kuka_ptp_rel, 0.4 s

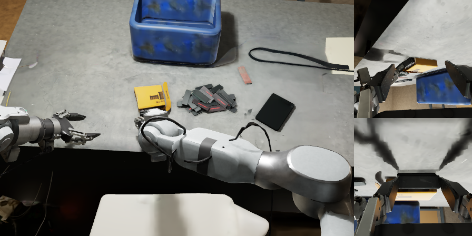R joints 14 76 -70 71 -65 14 -50, 699 46 21, 70 14 -70, -19 98 1, 62. L joints -48 -40 114 -82 90 -3 -25, 623 219 87, 47 -58 -66, 77 63 0, 74. Camera 145 1 850, 55 -5 -83, -3 -100 4

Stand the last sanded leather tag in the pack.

R: PTP_REL {A1 -0.63, A2 0.89, A3 0.78, A4 -2.16, A5 -1.05, A6 0.99, A7 0.91}
R: GRIP(54.0)
L: PTP_REL {A1 0.00, A2 0.00, A3 0.06, A4 0.10, A5 0.12, A6 0.05, A7 -0.12}
L: GRIP(74.7)
